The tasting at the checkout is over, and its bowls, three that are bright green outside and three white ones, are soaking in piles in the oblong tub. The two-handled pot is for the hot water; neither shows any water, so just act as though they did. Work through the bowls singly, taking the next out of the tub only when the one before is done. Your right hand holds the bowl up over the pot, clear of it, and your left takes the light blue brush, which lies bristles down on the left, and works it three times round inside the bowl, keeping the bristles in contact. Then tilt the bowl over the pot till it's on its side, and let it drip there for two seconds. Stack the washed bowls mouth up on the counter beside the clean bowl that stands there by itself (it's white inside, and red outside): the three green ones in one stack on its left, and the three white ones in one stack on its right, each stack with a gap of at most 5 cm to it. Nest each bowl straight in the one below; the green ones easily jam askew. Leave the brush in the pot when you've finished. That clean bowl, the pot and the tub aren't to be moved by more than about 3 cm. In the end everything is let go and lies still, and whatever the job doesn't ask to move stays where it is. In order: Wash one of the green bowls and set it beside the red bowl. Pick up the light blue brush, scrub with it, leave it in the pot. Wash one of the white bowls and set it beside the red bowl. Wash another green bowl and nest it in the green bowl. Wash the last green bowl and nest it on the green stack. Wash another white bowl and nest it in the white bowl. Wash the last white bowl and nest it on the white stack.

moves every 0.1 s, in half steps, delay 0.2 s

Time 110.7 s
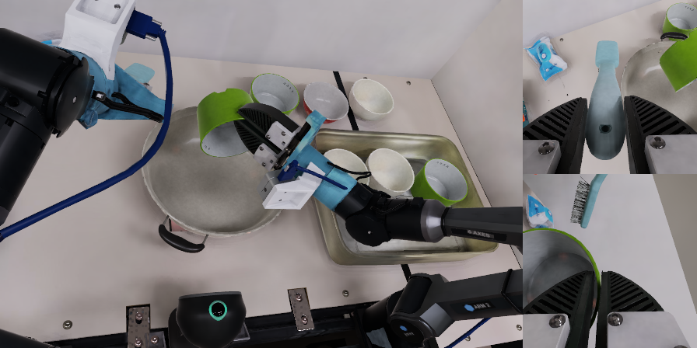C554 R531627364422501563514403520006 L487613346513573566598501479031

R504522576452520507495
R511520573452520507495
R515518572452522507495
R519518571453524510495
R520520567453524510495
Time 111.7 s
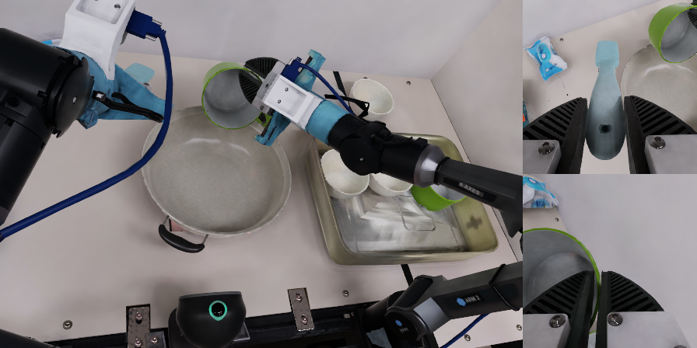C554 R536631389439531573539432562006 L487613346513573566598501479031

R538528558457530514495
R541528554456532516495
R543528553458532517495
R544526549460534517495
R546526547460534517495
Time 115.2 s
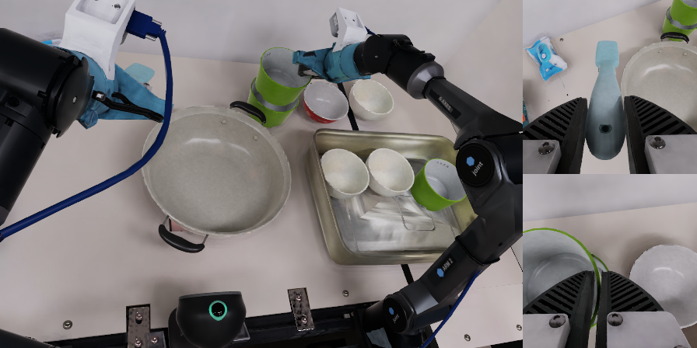C554 R575654418484581557599512511006 L487613346513573566598501479030

hold
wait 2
R500508500
R502514502498500502495
R502524502
R500534502
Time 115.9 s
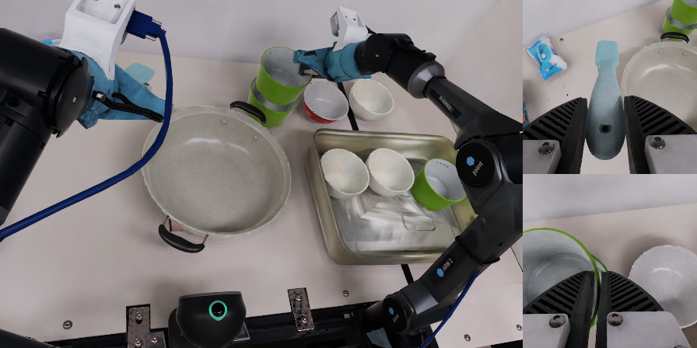C554 R575654418484581557599512511006 L487613346513573566598501479030

R500546502
R500556502
R500552502
R500546502
R500528502
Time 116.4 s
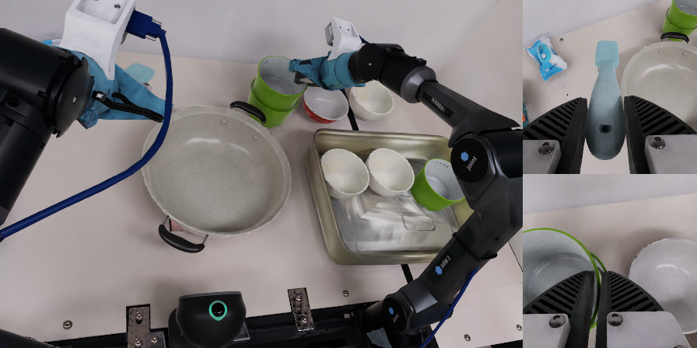C554 R575662418483581556599512511006 L487613346513573566598501479030

R500518502
R500510502
R498506502
R498506500500500500525
R500504500500500500525
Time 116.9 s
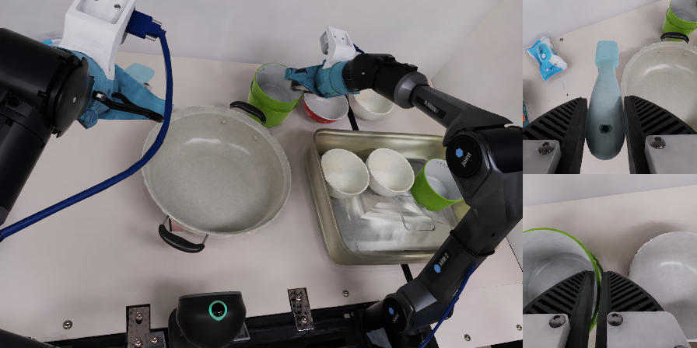C554 R575666418483581556599512511008 L487613346513573566598501479030

R498506500500500500519
R498506500
R498506500
R500506498
R501506496
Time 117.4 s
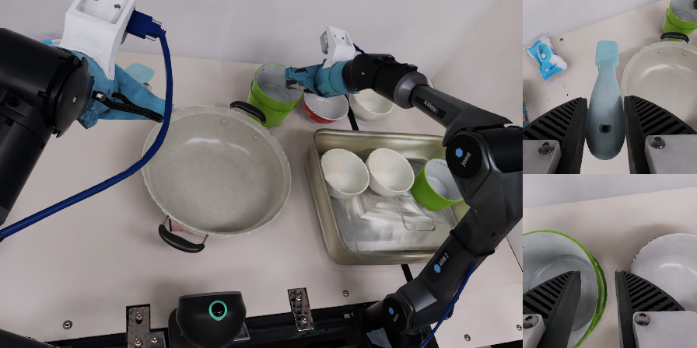C554 R575665419483581557599513511030 L487613346513573566598501479030

R505482497
R509458498
R513418496
R515384495
R513406494
R509446494
R505484493
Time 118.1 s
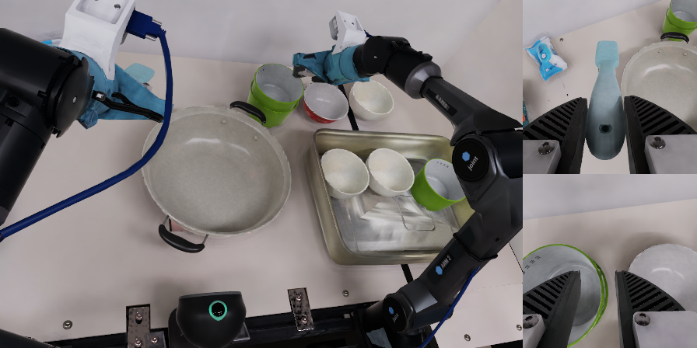C554 R576652419483580557599513511030 L487613346513573566598501479030

R505498493
R505496493
R505496495
R505496497
R502494498
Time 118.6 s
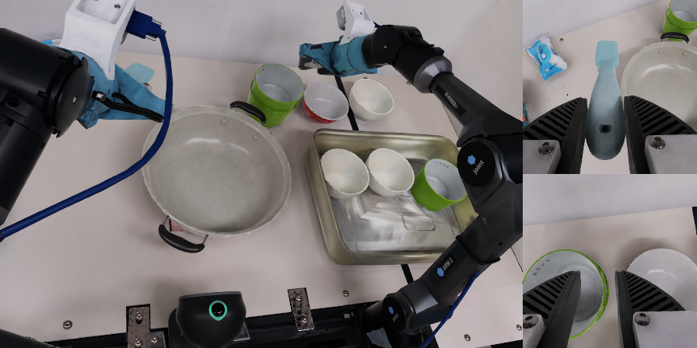C554 R576651418483581556599513511030 L487613346513573566598501479030

R500494500
R500494500
R500496500
hold
hold
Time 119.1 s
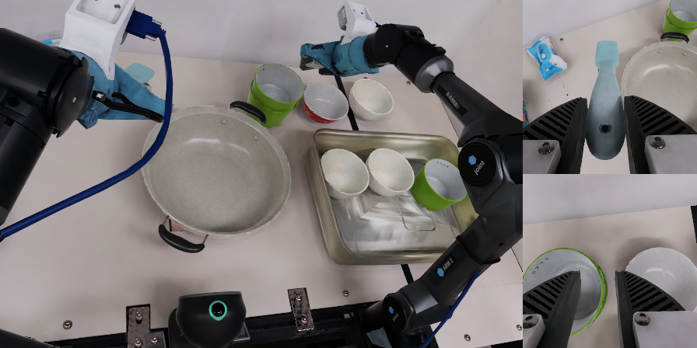C554 R577650418483581556599512511030 L487613346513573566598501479030

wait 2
R510502500500504500500
R541506498498514500500
R585510490496530499500
R636520479494548499500
R678526464492562499500
R705528447492572499500
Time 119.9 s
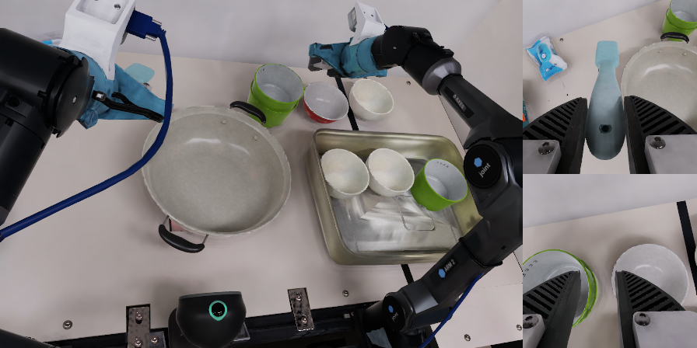C554 R587650417490582556599513498030 L487613346513573566598501479030

R719526427494580499500
R721526405496586497500
R715526386500588498500
R699524371503586496500
R679524361503582496500
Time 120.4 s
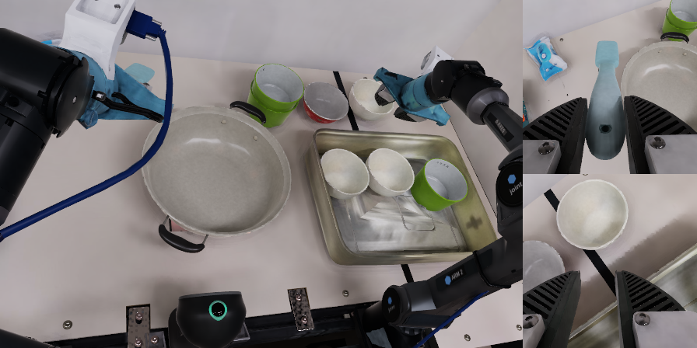C554 R631655400521585548582511444030 L487613346513573566598501479030

R653522360505576495500
R622520368505568495500
R595518384505556495500
R568514409505544495500
R542510439503528494500
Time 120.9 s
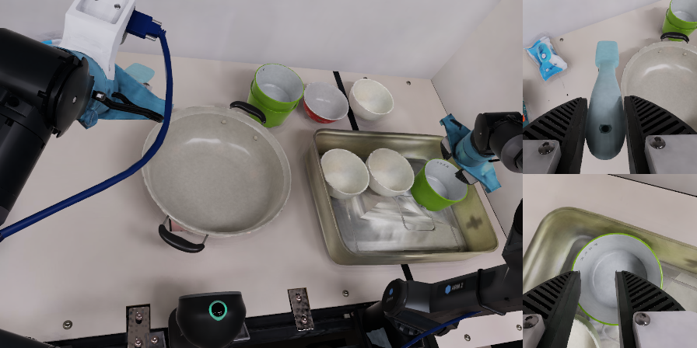C554 R661658372546583532542512410030 L487613346513573566598501479030

R520506471503512496500
R508504489
R504504499
R502506500
R500506498
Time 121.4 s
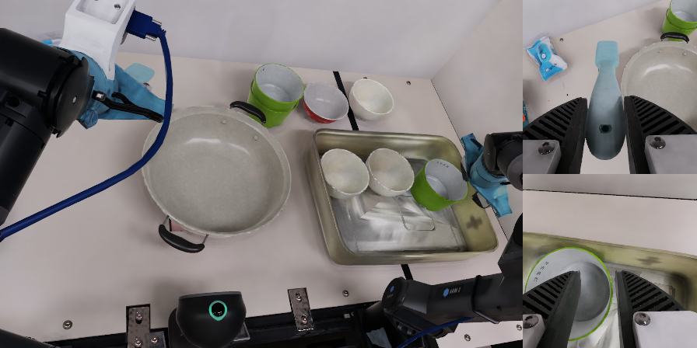C554 R666658365551582528531513406030 L487613346513573566598501479030

R500508498
R500506498
hold
hold
hold
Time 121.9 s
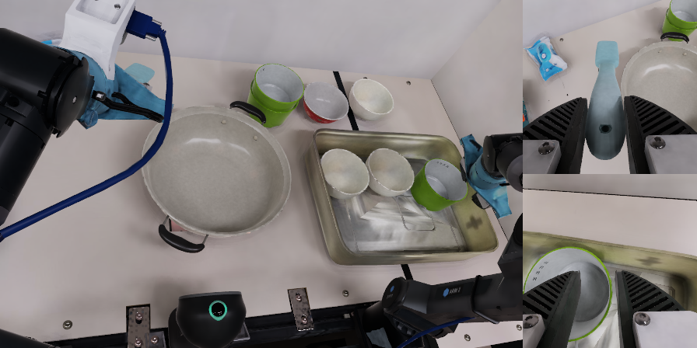C554 R666659365551581528532513406030 L487613346513573566598501479030

hold
R504520501500488500500
R506540501498476500500
R508550501498472500500
R503552505498474500500
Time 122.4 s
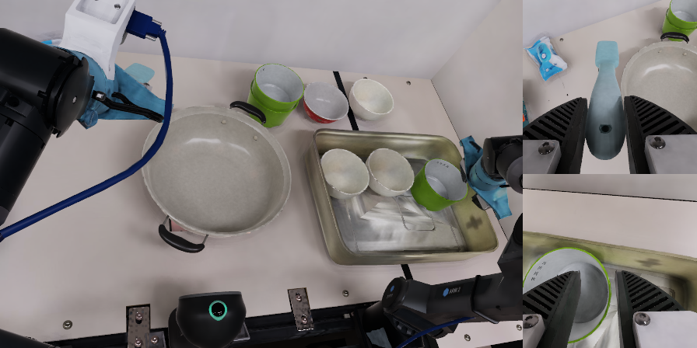C554 R667661364550581530536512408030 L487613346513573566598501479030

R501548504500482502500
R499546504500490502500
R499538504
R499530504
R500524502
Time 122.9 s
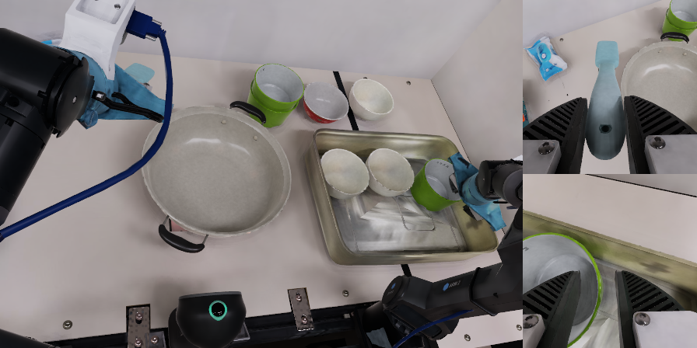C554 R668671364546581536547512412030 L487613346513573566598501479030

R500520502
R498514502
R498510502
R498506502
R498506502
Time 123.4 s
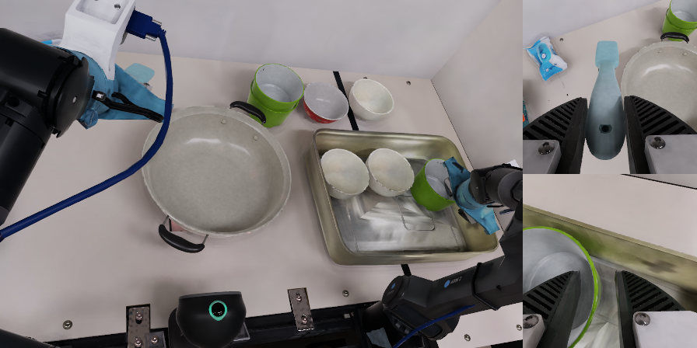C554 R668673365546581536547512412030 L487613346513573566598501479030

R498506502500500502470
R498506500500500502470
R498504500500500500484
R498504498500500500495
R498504498500500500495
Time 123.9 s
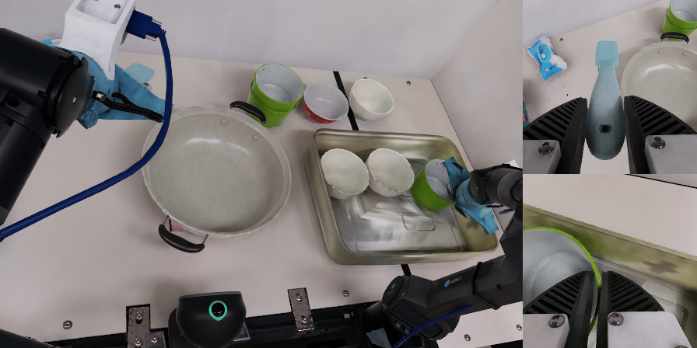C554 R668673365546581536547512413006 L487613346513573566598501479030

R498504500498498500495
R498486498
R500470498
R501448496
R506422499
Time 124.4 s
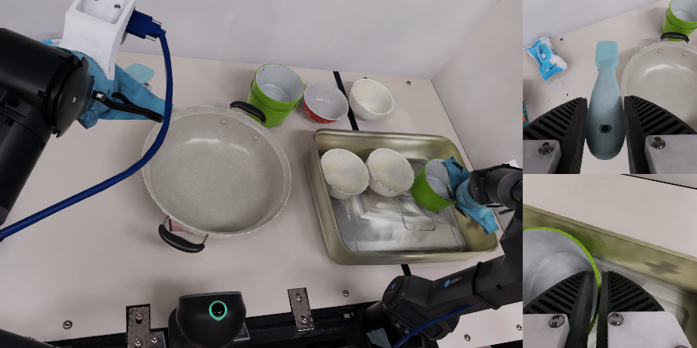C554 R668673365545582536548512413006 L487613346513573566598501479030

R507396505505504497495
R505380507507504497495
R503408507506502499495
R499442506506500499495
R499468506506500499495
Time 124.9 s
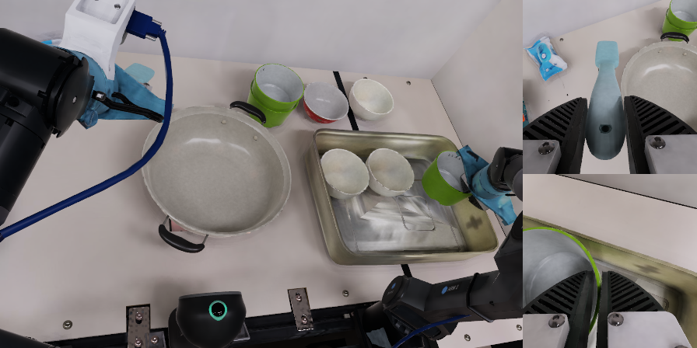C554 R668659364545583534547510412006 L487613346513573566598501479030

R503476505506502499495
R505476507507502497495
R505474507509502498495
R505478507507502497495
R505484507
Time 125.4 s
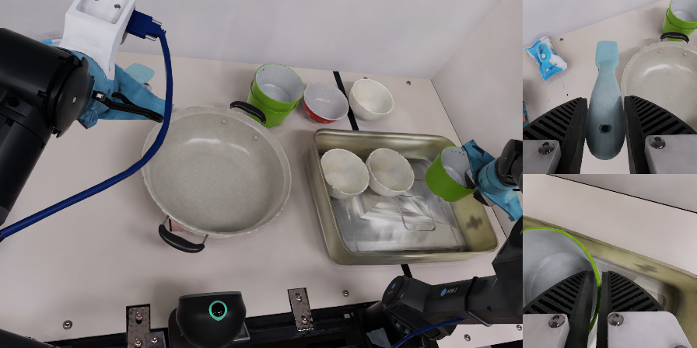C554 R667657364545583534548510413006 L487613346513573566598501479030

R503492505
hold
hold
hold
R480494521498486498495
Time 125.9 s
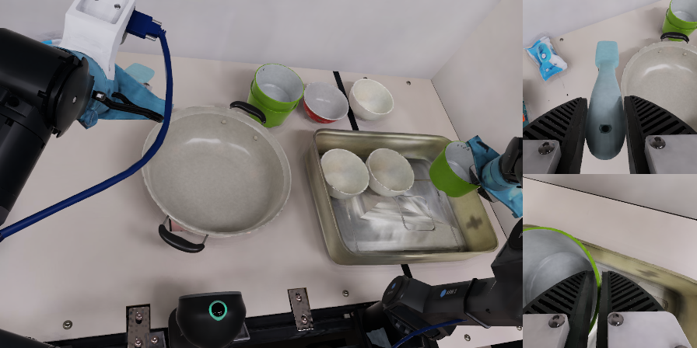C554 R668655365546582536547512413006 L487613346513573566598501479030

R460488541497470495495
R443482556495458493495
R433480563496452491495
R428482560494452491495
R426484557494452491495
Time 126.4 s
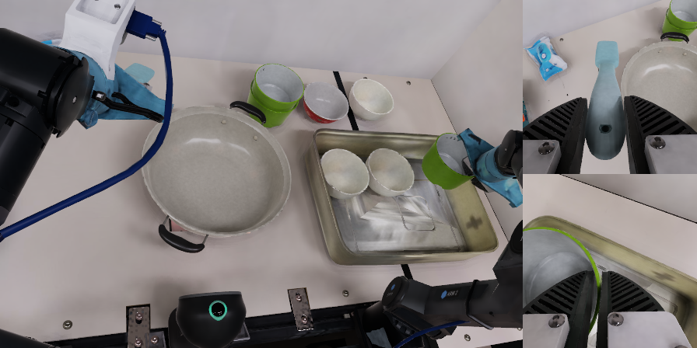C554 R660652373541581543564508424006 L487613346513573566598501479030

R423484553494452491495
R421484552496452491495
R418486548496452489495
R416486545496454489495
R442494530495468493495
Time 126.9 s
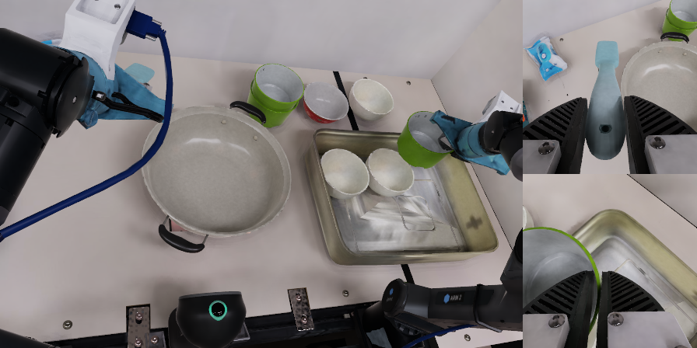C554 R647648382532579552584502446006 L487613346513573566598501479030

R440494527495468493495
R431496530495464493495
R445500522497470493495
R436498525497468493495
R428496527498464491495
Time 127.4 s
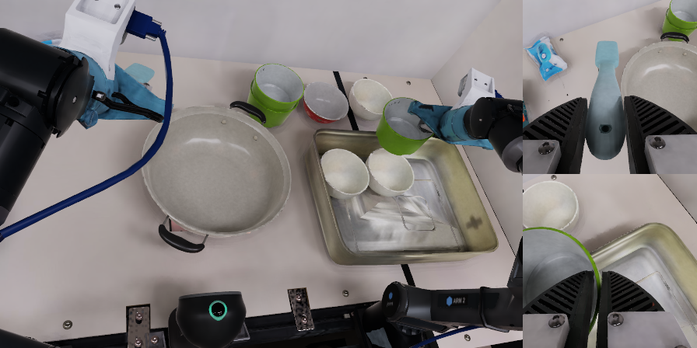C554 R633645388523579558595496469006 L487613346513573566598501479030

R443498522499470494495
R435498520500466492495
R425498520500464492495
R439496519499470494495
R432494518501468492495
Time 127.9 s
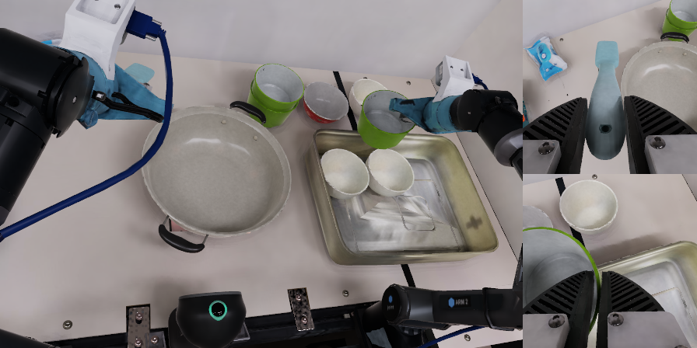C554 R623644392515578561599491488006 L487613346513573566598501479030

R424494516501464492495
R439498513499470494495
R430496513501468492495
R421494512501464492495
R435498508501470492495
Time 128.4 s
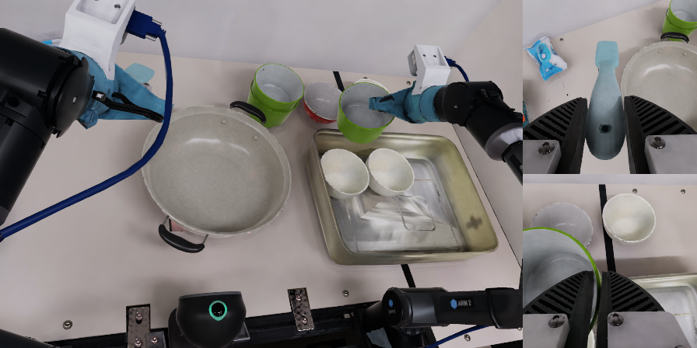C554 R610642394506577564599486508006 L487613346513573566598501479030

R430496505501466492495 L512496492501508504490
R422496504501464492495 L526494482502518509490
R436496504501470492495 L523494484502518509490
R427496500503468493495 L524492478504520511490
R421496495504464491495 L526488470504524513490
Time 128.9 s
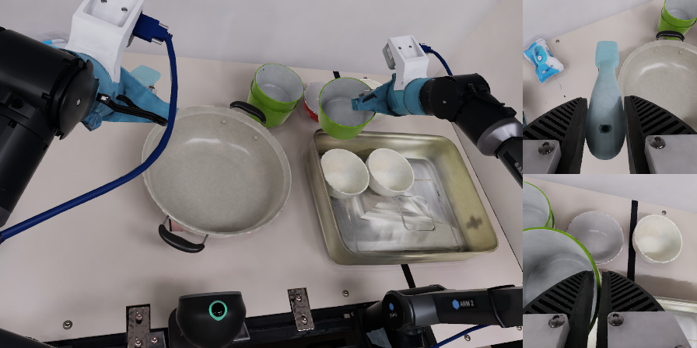C554 R596639395495576565593479531006 L490613346517573566596503472030

R436498496503470493495 L521488473504520511490
R428494495503468493495 L520488471504520511490
R418494493503464493495 L522484470506522511490
R434496496503472494495 L517484473506518511490
R427498488503468493495 L518482471508520512490
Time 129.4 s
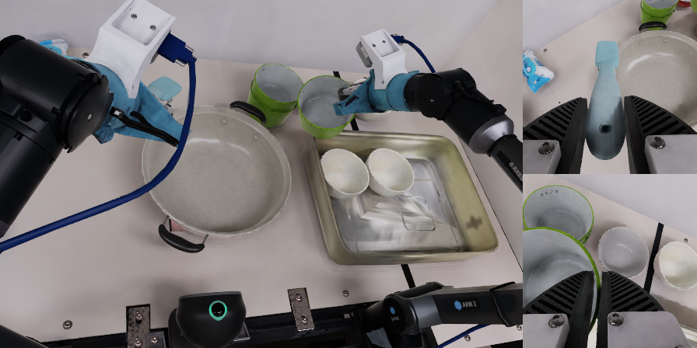C554 R584638394486575565584474547006 L495612342521574564591509460030

R422500483505464493495 L520482469508524512490
R436500486505470495495 L513482474508520510490
R428498482505468495495 L513482472508520510490
R420496481507466493495 L518482467508522512490
R431496487507470495495 L513484472506518509490
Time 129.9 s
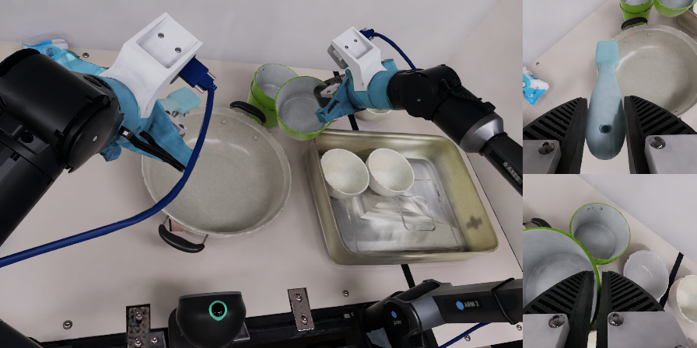C554 R572637390477574563571469563006 L500611338525573564583517447030

R426494482509468496495 L511482472508520510490
R419494477509464496495 L512478470510522510490
R432494481509470496495 L509478473509520508490
R426492474509468496495 L509480471508520510490
R422492469511466496495 L512480468510522510490
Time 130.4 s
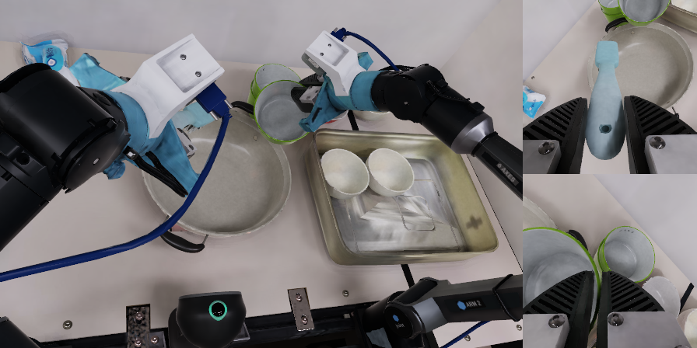C554 R558636386467573559553463576006 L504610333530572562573525436030

R433494475509470498495 L509480471509518508490
R430494471511468498495 L509480475511518508490
R423492463511466498495 L511482476511520508490
R435492469509470498495 L508482479509516508490
R455496481506482499495 L522492500504508511490
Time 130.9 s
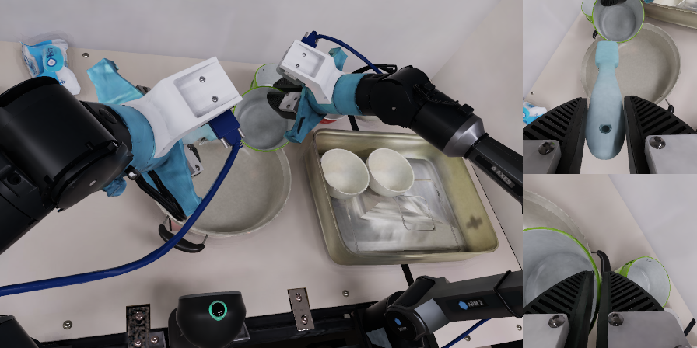C554 R546635379457572555536457583006 L508608329534571561562532428030

R474498495504492501495 L538502523499502514490
R486500501 L549512542497496514490
R489500504 L552528550495492513490
R489500504 L544528547496492509490
R489500504 L531512532499494504490
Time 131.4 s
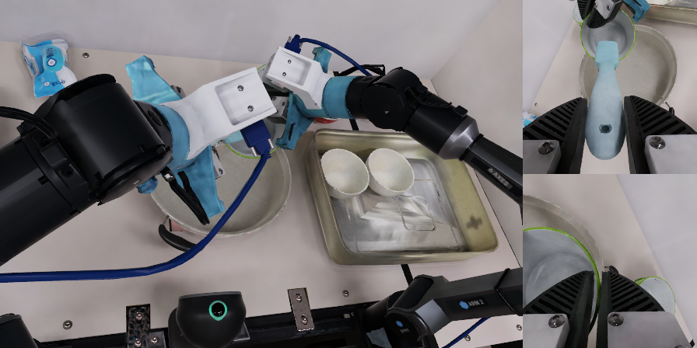C554 R542634376454571553529456585006 L517612333528576559556537426030

R491500502 L523504529
R494498501 L517502528
L517506528
L514508525
L510510520
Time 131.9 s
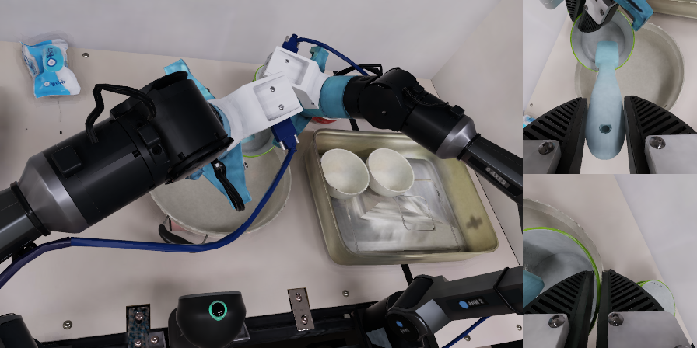C554 R540634377453570553529455585006 L521615338526576559556537426030

L507512518500498502490
L507512516
L508510514
L508508514
L506504511
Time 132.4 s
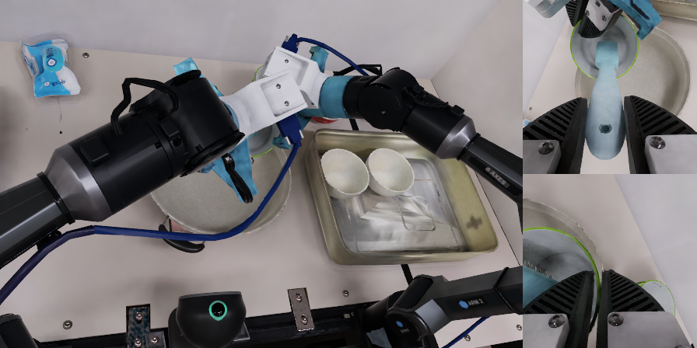C554 R540634377453570553529455585006 L524618342525577559556537426030

L503502507
L499500504
hold
hold
hold
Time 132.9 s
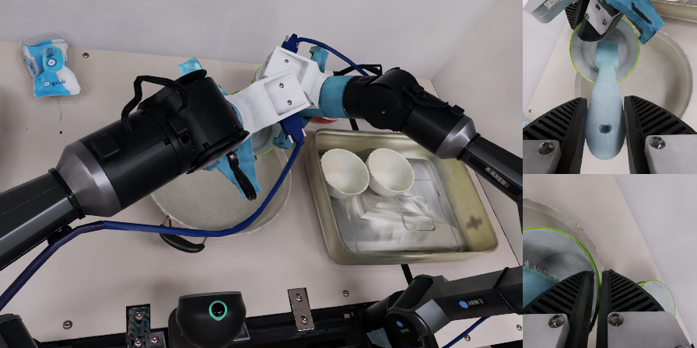C554 R540634377453570553529455585006 L524618343526577559557538427030

hold
L501506518503500505490
L501512537506500509490
L499514524502498509490
L495512503497498506490
L500508490492498499490
L507510483491500496490
L515508486491502492490
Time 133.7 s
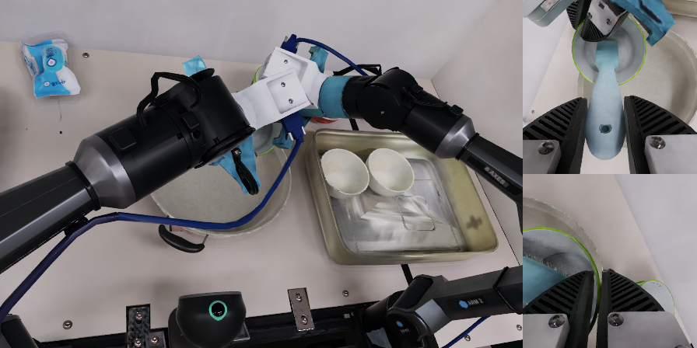C554 R540635377454571554528455584006 L525621346524577559556539427030

L522506492494502491490
L520498504501502494490
L518492514507502495490
L507488520510502500490
L496486524513500505490
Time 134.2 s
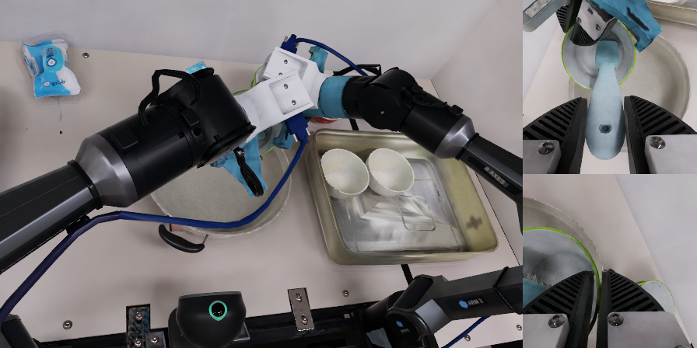C554 R541635377454571554528455584006 L528621345528577558557535425030

L483490517510498510490
L473494511508496514490
L471500501502496513490
L467506490496494511490
L473512483491494506490
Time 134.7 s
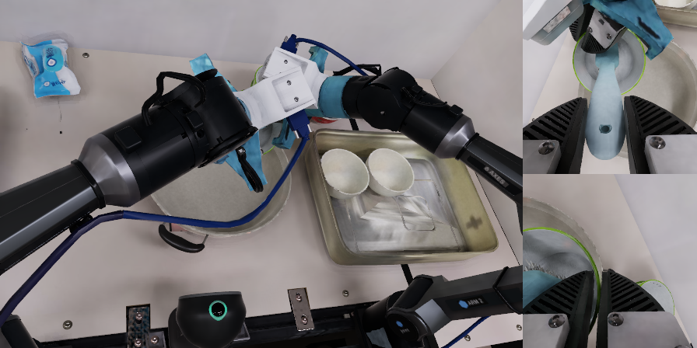C554 R541635377454571554528454584006 L527620348526575561555541427031

L478516476485494505490
L490516476486496499490
L502514476487498495490
L511508486491500494490
L516502493495502493490
